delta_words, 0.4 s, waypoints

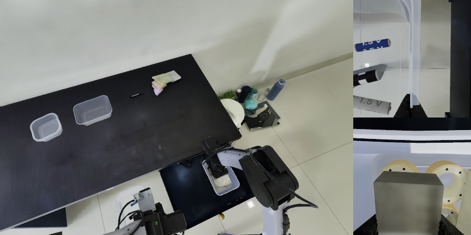R 196 937 241, 11 99 6, 39 1 -92, 42. L -99 805 49, -18 91 36, 93 3 38, 2. Camera 832, 1 87 49, 100 -1 0

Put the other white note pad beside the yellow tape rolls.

R right 3 down 4 near 1 tipaway 0 open 13 L right 0 close 2
